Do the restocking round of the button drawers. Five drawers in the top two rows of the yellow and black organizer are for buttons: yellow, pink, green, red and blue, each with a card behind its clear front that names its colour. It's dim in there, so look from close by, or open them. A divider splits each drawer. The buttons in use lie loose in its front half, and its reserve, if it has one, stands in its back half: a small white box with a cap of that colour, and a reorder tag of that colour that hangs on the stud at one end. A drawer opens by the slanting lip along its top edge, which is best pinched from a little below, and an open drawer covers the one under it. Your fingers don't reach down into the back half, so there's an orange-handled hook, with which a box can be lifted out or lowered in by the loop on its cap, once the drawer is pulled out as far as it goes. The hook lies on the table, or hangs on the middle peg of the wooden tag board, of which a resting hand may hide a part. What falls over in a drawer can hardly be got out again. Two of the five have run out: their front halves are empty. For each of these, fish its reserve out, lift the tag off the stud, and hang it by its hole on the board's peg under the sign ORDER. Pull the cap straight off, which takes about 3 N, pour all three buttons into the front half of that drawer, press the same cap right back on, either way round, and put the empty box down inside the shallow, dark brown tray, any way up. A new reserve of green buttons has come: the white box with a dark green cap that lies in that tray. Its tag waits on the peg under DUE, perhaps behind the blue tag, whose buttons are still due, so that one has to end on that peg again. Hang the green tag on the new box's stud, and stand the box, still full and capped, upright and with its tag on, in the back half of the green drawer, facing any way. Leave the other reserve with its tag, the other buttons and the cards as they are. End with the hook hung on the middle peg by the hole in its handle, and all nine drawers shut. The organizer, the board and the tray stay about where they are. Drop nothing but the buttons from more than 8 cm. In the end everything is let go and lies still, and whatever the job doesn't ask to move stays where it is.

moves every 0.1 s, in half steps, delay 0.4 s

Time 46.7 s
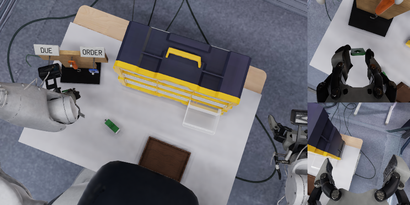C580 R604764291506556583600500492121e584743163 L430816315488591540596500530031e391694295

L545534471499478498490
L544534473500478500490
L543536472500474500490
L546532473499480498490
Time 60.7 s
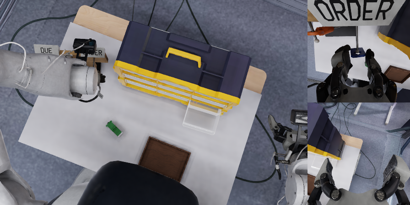C580 R604764291506556583600500492121e584743163 L454805328501597526600500495032e409677302

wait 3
L499500490
L499500477
L488500470499500498490
L478500471
L453502479498500494490
L436500485499500492490
L431500488498498494490
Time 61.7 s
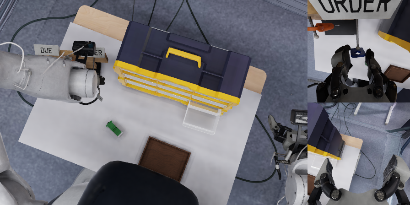C580 R604764291506556583600500492121e584743163 L453804325501596527600500495032e408677301

L435500487498500494490
L432500490500500494490
L433502488498498494490
L437500495498500494490
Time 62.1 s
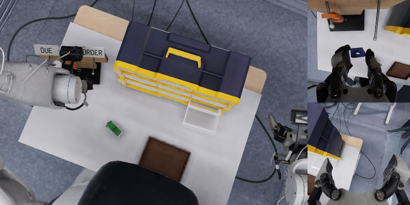C580 R604764291506556583600500492121e584743163 L443804321505596526600496495032e399676298

L439498500499500492490
L444500503500498494490
L459500503
L473500513499500496490
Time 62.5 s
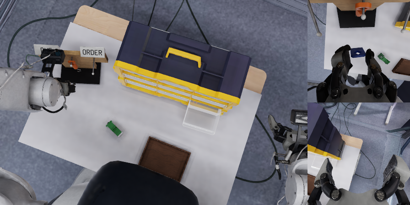C580 R604764291506556583600500492121e584743163 L430804319510596526599491494032e388673292

L481500521
L482500523501500497490
L488498516
L488500514
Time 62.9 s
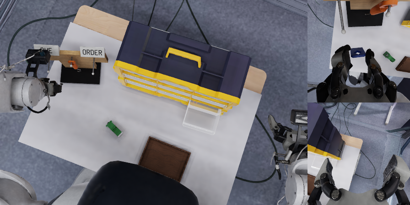C580 R604764291506556583600500492121e584743163 L421804319514596525599487494032e382672287

L492500515499500498490
L492500513
L491500511501500497490
L492502509e492506494
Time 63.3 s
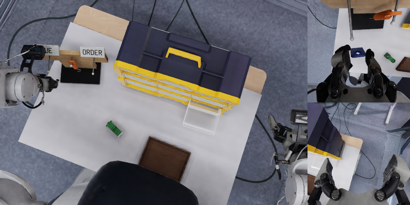C580 R604764291506556583600500492121e584743163 L418804323516595525599486494032e381672286

L495502504
hold
hold
hold
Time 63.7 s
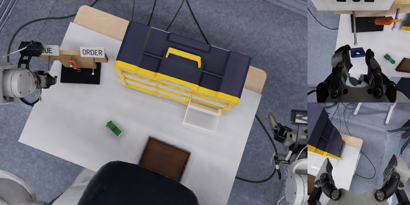C580 R604764291506556583600500492121e584743163 L417804326517595526599484494032e381672286

L499502503
L499502509
L500502513
L502502512
L502502512
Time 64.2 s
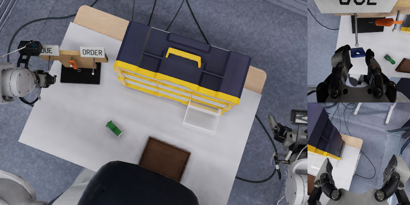C580 R604764291506556583600500492121e584743163 L416804326517595526599484494032e380672285

L502502514
L503500516
L502500514
L502500518
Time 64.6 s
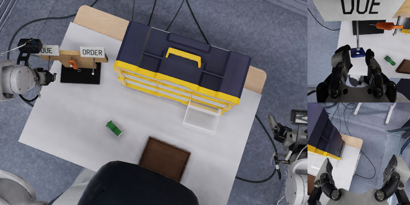C580 R604764291506556583600500492121e584743163 L416805328517595526599484494032e381673286

L502500518
L502500514
L504500511
L502500512
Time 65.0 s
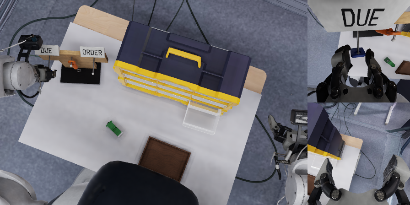C580 R604764291506556583600500492121e584743163 L416805331517595526599484494032e382673287

L503500516
L501500510
L501504504
L502506499
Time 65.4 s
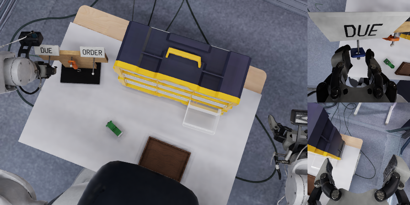C580 R604764291506556583600500492121e584743163 L416805334517595526599484494032e384674288

L502504499
hold
hold
hold
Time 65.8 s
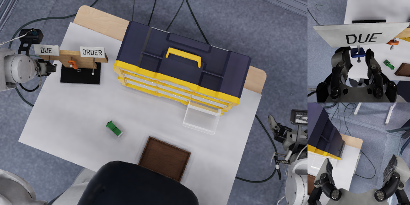C580 R604764291506556583600500492121e584743163 L416805336517595526599484494032e384674289

hold
hold
L502500499500500500514
L500500500500500500514
L500500500500502500511
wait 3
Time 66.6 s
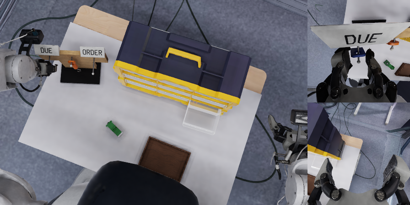C580 R604764291506556583600500492121e584743163 L416805336517595526599484494033e385674289

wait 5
L496472493
L491446486
L507440487504494486500
L523448486507492477500
L536464482509490470491
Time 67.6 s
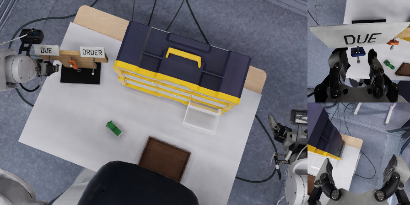C580 R604764291506556583600500492121e584743163 L416804335517595525598484493044e384674288

L548470485512488465491
L557484482512488465491
L567492481512490465495
L572498477510490465495
